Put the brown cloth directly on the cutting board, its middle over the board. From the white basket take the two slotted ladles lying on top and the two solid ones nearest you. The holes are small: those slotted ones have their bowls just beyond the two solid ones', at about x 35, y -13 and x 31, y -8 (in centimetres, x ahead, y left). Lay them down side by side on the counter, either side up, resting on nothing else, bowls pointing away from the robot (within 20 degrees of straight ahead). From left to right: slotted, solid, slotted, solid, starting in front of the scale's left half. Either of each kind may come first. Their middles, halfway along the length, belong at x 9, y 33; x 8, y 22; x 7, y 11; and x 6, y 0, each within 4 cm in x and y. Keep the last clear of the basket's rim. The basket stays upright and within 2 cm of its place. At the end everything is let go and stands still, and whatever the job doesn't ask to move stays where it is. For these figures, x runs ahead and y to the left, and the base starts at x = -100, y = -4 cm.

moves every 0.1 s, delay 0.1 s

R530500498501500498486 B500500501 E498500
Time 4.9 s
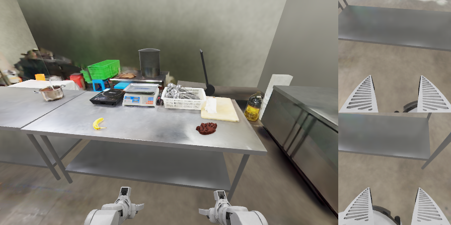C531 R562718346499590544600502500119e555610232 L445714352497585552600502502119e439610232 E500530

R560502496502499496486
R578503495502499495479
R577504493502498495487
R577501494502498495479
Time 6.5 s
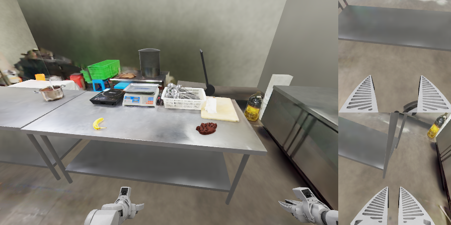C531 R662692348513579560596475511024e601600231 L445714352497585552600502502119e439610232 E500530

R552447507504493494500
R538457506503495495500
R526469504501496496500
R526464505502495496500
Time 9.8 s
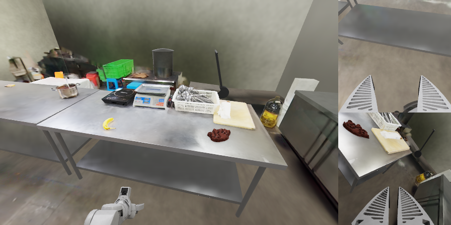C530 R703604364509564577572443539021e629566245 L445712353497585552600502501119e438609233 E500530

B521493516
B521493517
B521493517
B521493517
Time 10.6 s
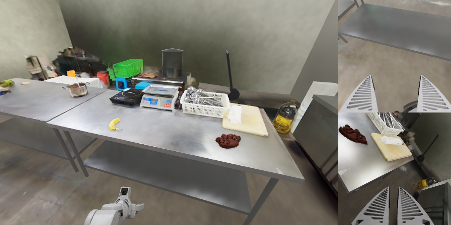C530 R700601367509564577572443539021e627563248 L442709354497585552600502502119e437605234 E500530

B521494516
B521494516
B521493517
B520493517
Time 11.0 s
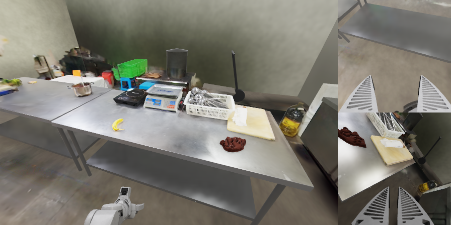C530 R700610367509564577572443539021e628572248 L443718353497585552600502502119e437614233 E500530

B520493517
B520493516
B521493516
B521494516
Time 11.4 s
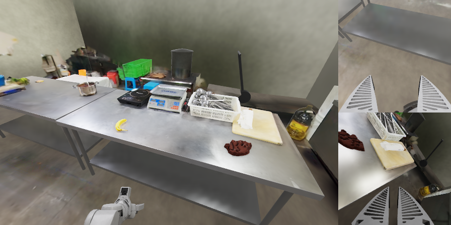C530 R702606368509564577572443539021e629568250 L444714356497585552600502502119e439611236 E500530

B521494517
B521494517
B521494517
B521494516
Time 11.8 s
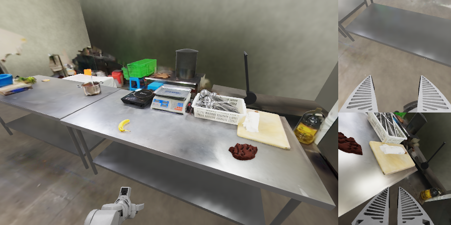C530 R702606363508564577572443540021e630568244 L444714349497585552600502503119e439610229 E500530

B521494516
B521494516
B521495517
B521495517
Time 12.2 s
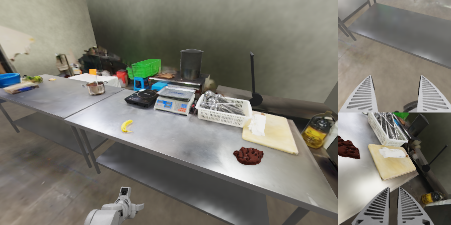C530 R701605365509564577572443539021e628567246 L443713352497585552600502502119e437610232 E500530

B521495517
B521495516
B521496516
B521496516
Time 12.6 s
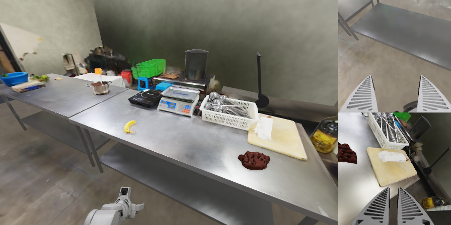C530 R706604366509564577572443539021e633566247 L448712353497585552600502502119e443608233 E500530

B521497516
B521497517
B522497517
B522497517
